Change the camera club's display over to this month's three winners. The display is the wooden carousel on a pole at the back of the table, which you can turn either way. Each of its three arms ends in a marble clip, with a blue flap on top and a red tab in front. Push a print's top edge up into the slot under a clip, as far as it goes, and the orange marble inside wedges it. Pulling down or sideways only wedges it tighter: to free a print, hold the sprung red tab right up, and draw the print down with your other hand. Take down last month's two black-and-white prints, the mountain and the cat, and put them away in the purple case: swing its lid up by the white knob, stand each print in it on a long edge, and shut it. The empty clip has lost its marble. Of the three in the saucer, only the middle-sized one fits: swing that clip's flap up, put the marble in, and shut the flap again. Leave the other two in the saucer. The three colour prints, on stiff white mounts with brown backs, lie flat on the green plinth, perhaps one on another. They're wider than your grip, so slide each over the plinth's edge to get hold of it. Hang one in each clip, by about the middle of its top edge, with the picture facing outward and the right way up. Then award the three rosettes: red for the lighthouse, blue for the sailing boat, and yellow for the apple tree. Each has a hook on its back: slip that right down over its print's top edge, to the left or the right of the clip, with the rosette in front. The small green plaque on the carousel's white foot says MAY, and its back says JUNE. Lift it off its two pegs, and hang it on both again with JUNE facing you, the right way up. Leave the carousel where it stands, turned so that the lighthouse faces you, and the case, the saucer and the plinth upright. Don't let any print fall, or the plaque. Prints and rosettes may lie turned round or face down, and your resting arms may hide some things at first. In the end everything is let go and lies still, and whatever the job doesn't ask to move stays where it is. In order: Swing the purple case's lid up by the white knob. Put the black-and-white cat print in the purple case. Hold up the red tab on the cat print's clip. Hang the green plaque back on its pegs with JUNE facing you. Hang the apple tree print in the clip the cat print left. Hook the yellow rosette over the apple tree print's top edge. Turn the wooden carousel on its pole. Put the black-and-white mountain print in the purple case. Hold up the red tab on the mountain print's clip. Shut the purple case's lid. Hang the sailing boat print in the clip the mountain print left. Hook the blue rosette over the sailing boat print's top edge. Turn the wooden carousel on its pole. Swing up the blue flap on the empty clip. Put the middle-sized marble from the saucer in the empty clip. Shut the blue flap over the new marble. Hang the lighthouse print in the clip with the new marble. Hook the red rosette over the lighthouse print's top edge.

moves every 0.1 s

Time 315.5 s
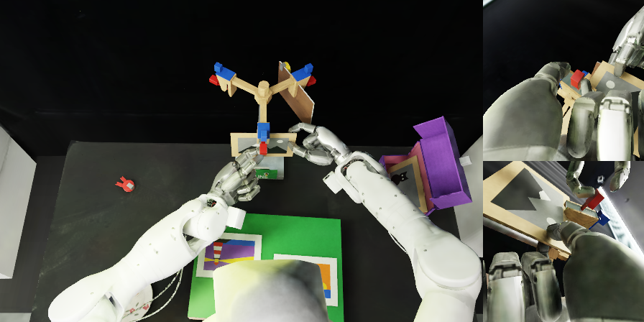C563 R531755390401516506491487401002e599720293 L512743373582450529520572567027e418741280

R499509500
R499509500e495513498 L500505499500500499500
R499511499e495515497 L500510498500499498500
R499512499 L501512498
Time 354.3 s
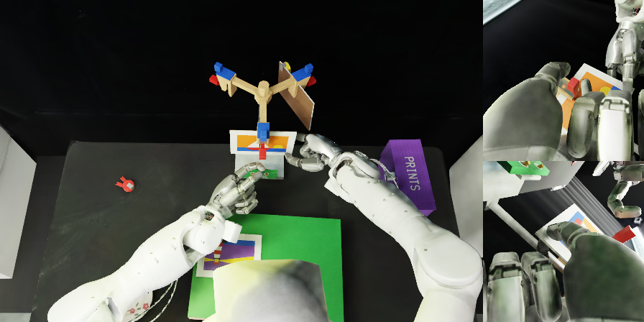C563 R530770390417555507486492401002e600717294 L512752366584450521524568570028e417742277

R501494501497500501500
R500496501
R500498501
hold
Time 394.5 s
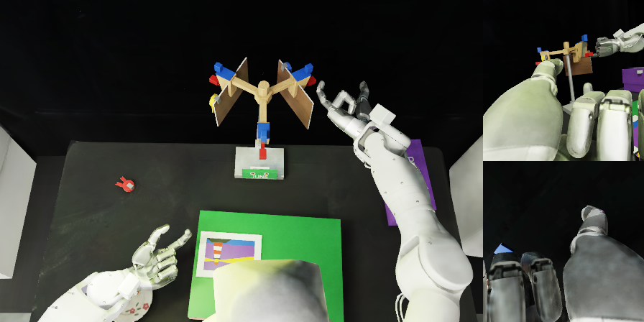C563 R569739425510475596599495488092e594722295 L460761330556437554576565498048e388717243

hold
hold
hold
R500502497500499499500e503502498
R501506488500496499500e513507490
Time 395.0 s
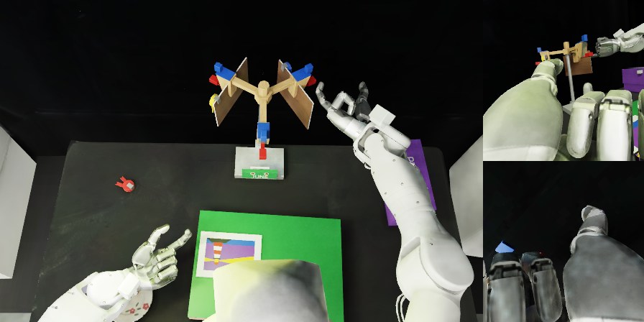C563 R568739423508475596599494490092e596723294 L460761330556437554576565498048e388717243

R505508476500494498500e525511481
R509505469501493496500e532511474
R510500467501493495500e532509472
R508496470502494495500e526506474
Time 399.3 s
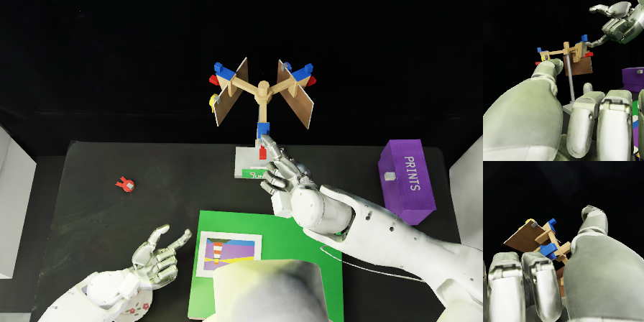C563 R511727370421479557499406465092e611714286 L460761330556437554576565498048e388717243

R499492500e500490503
R499489500501501501500e500487504
R500487502502502502500
R500489504502503502500
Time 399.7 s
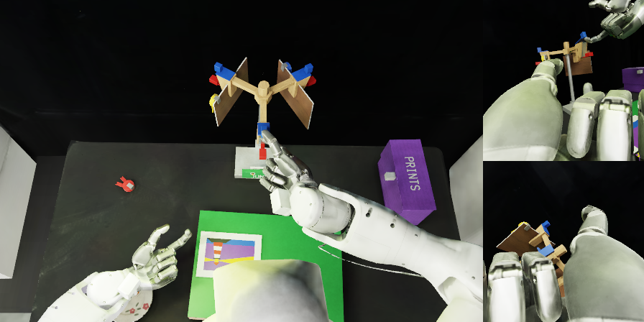C563 R511722371423477559500407463092e611712287 L460761330556437554576565498048e388717243

R500489505503504504500
R501488505503504505500
R501489506503504506500e496498504
R501489507504505507500e495499504
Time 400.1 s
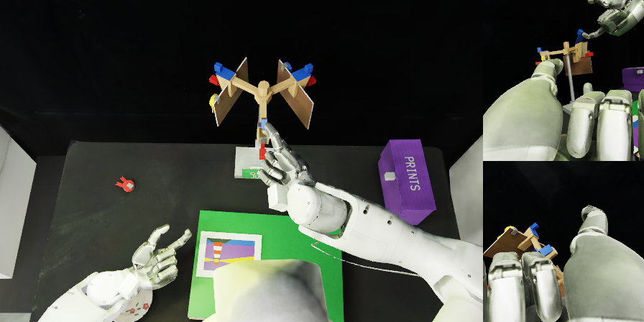C563 R512717374429468563504409458092e609713288 L460761330556437554576565498048e388717243

R501490508504505508500
R501492509504505509500
R501495508504505509500
R501498506503504508500
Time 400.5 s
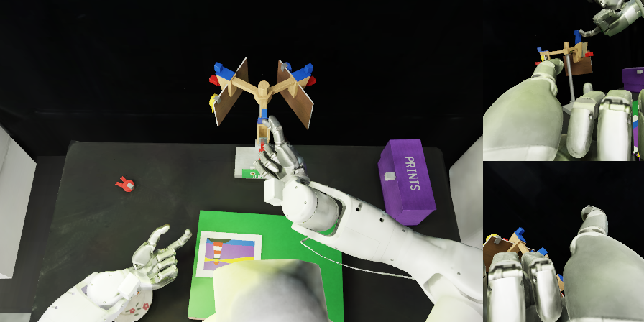C563 R513714377439455565512413452092e606717289 L460761330556437554576565498048e388717243

R501498505503503506500
R500498504502502504500
R500499500502502504500e494518497
R500500496502502505500e495522494
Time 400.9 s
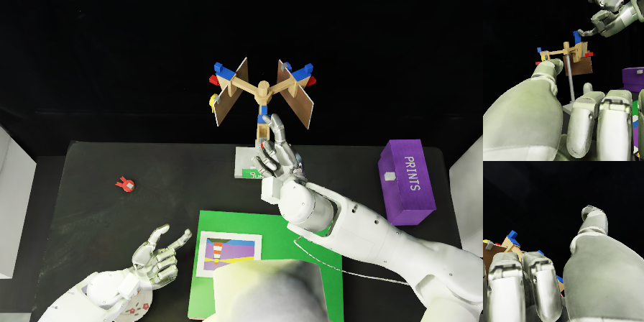C563 R513713378445449566516416448092e604723289 L460761330556437554576565498048e388717243

R500502495501502505500
R500500496502501504500
R500500496502501503500
R500500496502501503500e494518494
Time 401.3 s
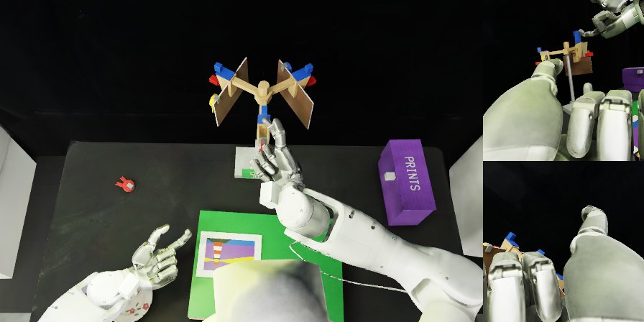C563 R513714377449444566520419446092e602727288 L460761330556437554576565498048e388717243

R500500497501501503500e493521493
R499502497500501502500
R499500497501501502500
R500499497501501503500
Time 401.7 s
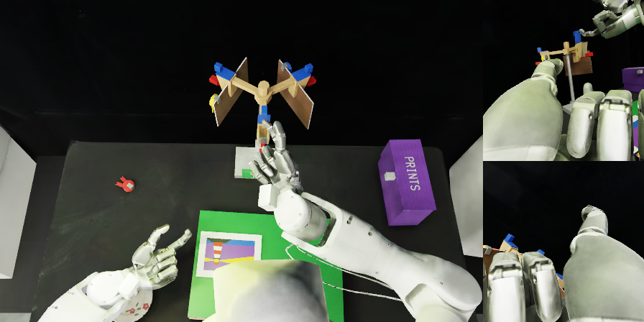C563 R514714375453441566522420444092e600733285 L460761330556437554576565498048e388717243

R500499497501501503500e492519491
R500500497501501503500e490523490
R500502496501501503500
R500501496501501503500
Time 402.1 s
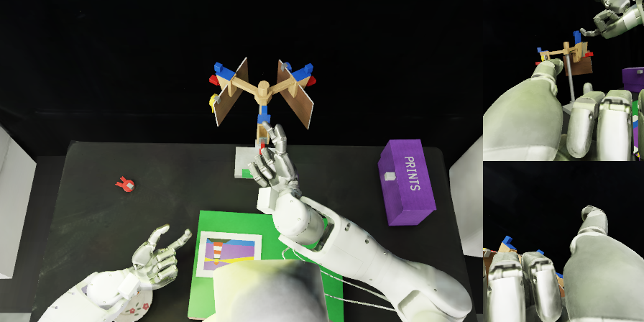C563 R514714374456438566524422442092e598740282 L460761330556437554576565498048e388717243

R500500497501501503500
R500500498501500503500e490517491
R500499499e491515492
R499501499
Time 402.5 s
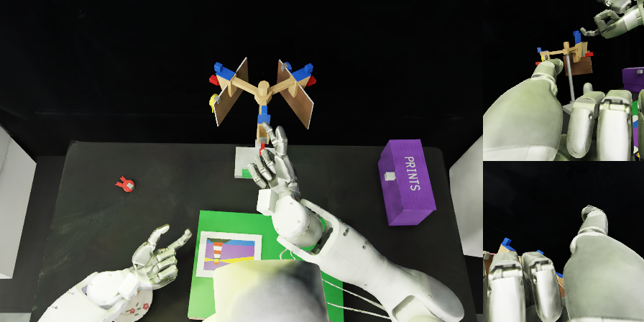C563 R514714373459436565526423441092e595744280 L460761330556437554576565498048e388717243

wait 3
Le500500500
L501500500501501501500e500500500
L503500499502501502500e501502500
L505500498503501503500e501503499
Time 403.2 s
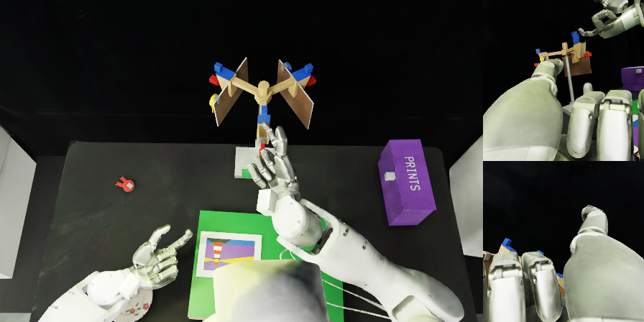C563 R514714373459436565526423441092e595744280 L461761330558437552575567498048e388718243

L507501498504502504500e501505499
L508501498505502504500e502506499
L508500497507502505500e502507498
L509500497508502506500e503508497
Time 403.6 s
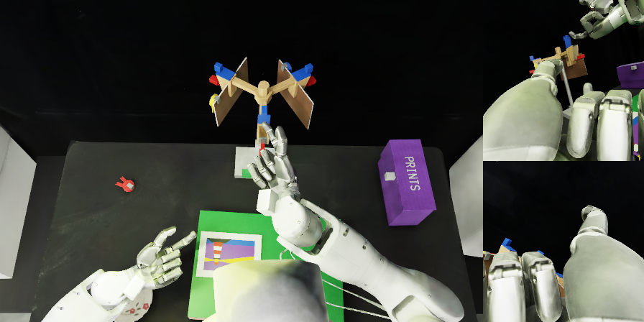C563 R514714373459436565526423441092e595744280 L464761329564437544570572502048e389720242

L510501497508502506500e503509497
L510501497509502507500e503509497
L510501497511501507500e504510496
L510501497512501508500e504511495
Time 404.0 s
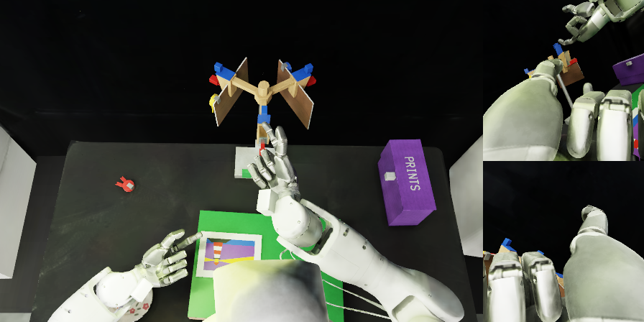C563 R514714373459436565526423441092e595744280 L468761327571438533562578512048e390724241

L509501497512501509500e504511494
L508501497513501509500e505511494
L507501497514500509500e505511493
L506501498515499510500e506512492
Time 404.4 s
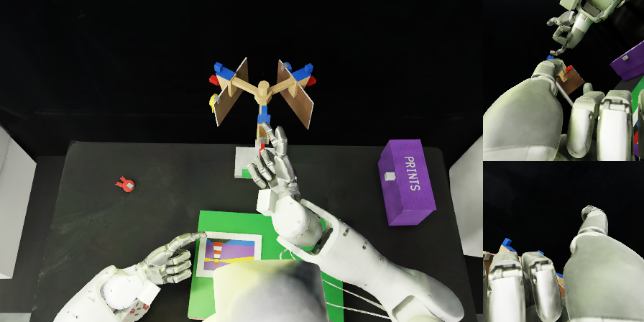C563 R514714373459436565526423441092e595744280 L472762326580444520550582529048e392729238

L505502498516499511500e506512492
L503503499516499511500e507512491
L502503499516498511500e507512490
L500503500517497511500e507511490
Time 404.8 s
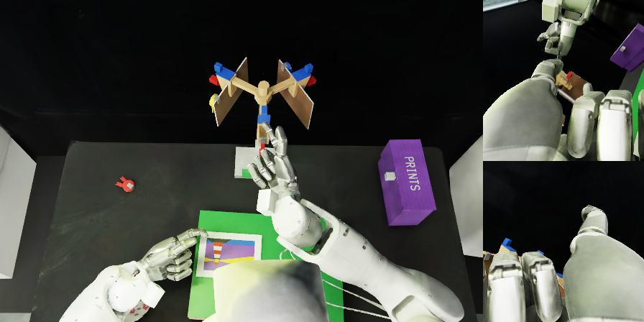C563 R514714373459436565526423441092e595744280 L473763325589455508535579550048e395734233

L498504500517498512500e508511489
L497505500517497513500e509511488
L495505499517496514500e509510487
L493506499517497514500e509509487
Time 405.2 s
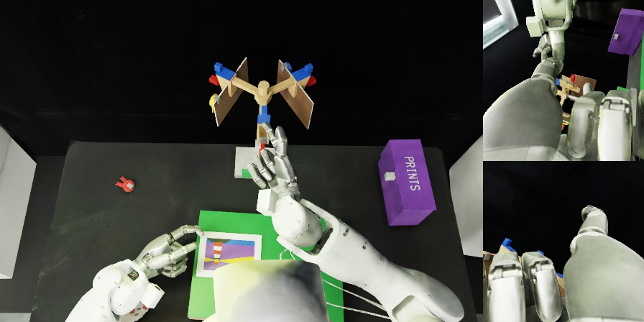C563 R514714373459436565526423441093e595744280 L471765325596473503517568571048e399738228

L492508499517497514500e509509487
L490509499516497515500e510508486
L488510499516497516500e510507485
L487511498515496516500e510507485
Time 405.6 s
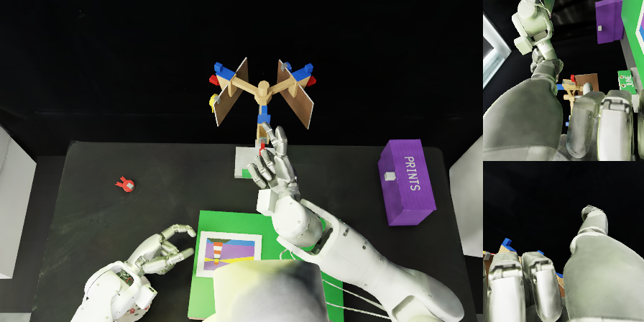C563 R514714373459436565526423441093e595744280 L467768325600493502502552585048e403741223

L486512497514497516500e510506484
L485513496513498517500e510505485
L483514495512497517500e510504485
L481515494511498517500e511503485
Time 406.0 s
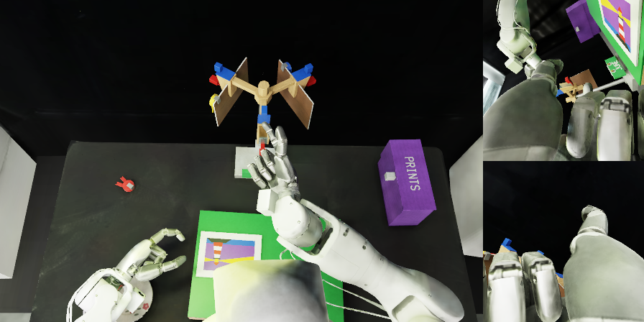C563 R514714373459436565526423441093e595744280 L460775322597521508486530594048e408743215

L480517493509499518500e511503486
L480517492508499518500e511502486
L480517491507499517500e510501486
L479518490506499517500e510501486
